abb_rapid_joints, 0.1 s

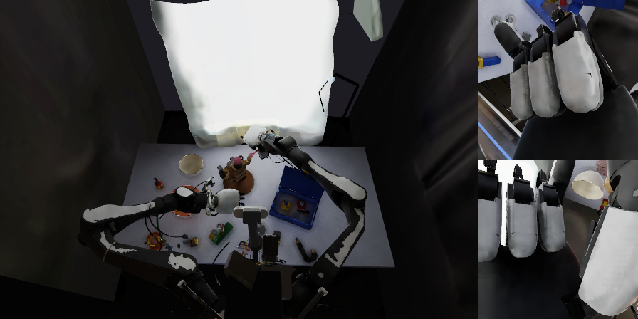R joints -2 -84 86 6 -20 -88, 552 -30 188, -17 18 -97, -75 -66 1, 34, tips 33 104 75, 35 45 80, 22 77 10, 38 76 -3, 52 74 -17. L joints 32 -40 36 83 -29 30, 313 92 145, -5 -2 -100, 6 -100 2, 33, tips 32 -97 74, 33 -38 77, 21 -71 12, 36 -70 -1, 51 -70 -13. Camera -127 9 1200, 53 3 -85, 4 -100 -2
T_ROB_R: MoveAbsJ [-1.9,-84.4,85.6,6.3,-20.3,-87.9], vmax, fine, tool0;
T_ROB_R: g_MoveTo 33.8;
T_ROB_R: Set_thumb [32.9,104.3,75.3];
T_ROB_R: Set_index [35.3,44.6,79.9];
T_ROB_R: Set_middle [22.3,77.3,9.7];
T_ROB_R: Set_ring [38.3,75.7,-3.0];
T_ROB_R: Set_little [51.8,74.1,-17.4];
T_ROB_L: MoveAbsJ [32.3,-39.5,36.3,83.0,-28.7,30.3], vmax, fine, tool0;
T_ROB_L: g_MoveTo 33.5;
T_ROB_L: Set_thumb [32.4,-97.4,74.4];
T_ROB_L: Set_index [33.2,-38.4,77.0];
T_ROB_L: Set_middle [21.3,-70.9,11.7];
T_ROB_L: Set_ring [35.6,-69.9,-0.6];
T_ROB_L: Set_little [51.1,-69.6,-12.6];

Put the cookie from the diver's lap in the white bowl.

T_ROB_R: MoveAbsJ [-1.0,-78.2,81.5,9.1,-20.9,-88.5], vmax, fine, tool0;
T_ROB_R: g_MoveTo 41.0;
T_ROB_R: Set_thumb [32.9,104.2,75.3];
T_ROB_R: Set_index [35.3,44.7,79.8];
T_ROB_L: MoveAbsJ [31.9,-39.1,36.9,80.4,-27.2,29.4], vmax, fine, tool0;
T_ROB_L: g_MoveTo 37.8;
T_ROB_L: Set_thumb [32.5,-96.8,74.2];
T_ROB_L: Set_index [33.2,-38.8,76.9];
